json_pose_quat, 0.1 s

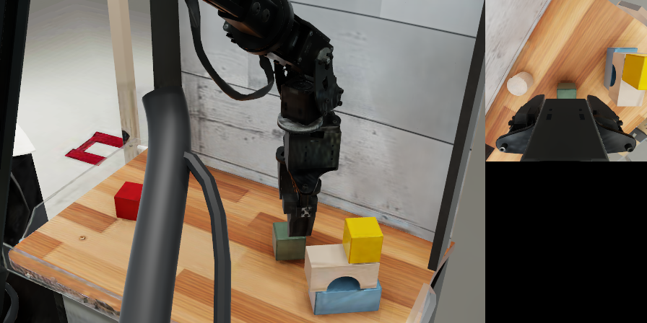R 329 -61 59, 1 0 -100, -83 -55 -1, 55. Camera -136 -258 436, 74 40 -54, 48 -88 0
{"arm": {"position": [0.329, -0.061, 0.059], "rotation": [0.001, -0.882, 0.472, -0.005], "gripper": 0.055}}

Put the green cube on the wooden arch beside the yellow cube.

{"arm": {"position": [0.326, -0.057, 0.050], "rotation": [0.002, -0.881, 0.474, 0.014], "gripper": 0.056}}
